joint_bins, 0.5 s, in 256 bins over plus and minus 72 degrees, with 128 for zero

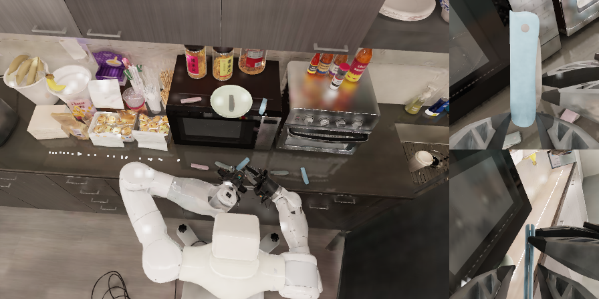R joints -90 -69 81 -95 -129 -6 -53, 436 -36 152, 44 83 34, -87 30 38, 18. L joints -6 -54 20 -133 -108 14 75, 431 -3 146, 82 -22 -53, -44 -83 -34, 20. Camera -84 34 1216, 50 3 -87, 10 -100 2

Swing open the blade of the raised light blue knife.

129 128 127 128 128 128 129 65 128 128 128 128 128 128 128 0
